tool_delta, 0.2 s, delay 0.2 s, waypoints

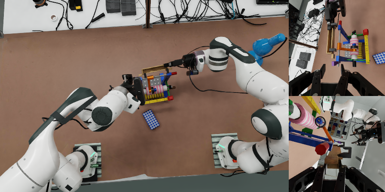R 124 891 310, -98 0 -21, 6 -97 -24, 33. L -54 802 184, 26 82 51, 20 47 -86, 48. Camera 1203, 0 99 14, 100 0 0

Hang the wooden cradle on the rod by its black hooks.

R519472509501496507467 L504497505500500499501
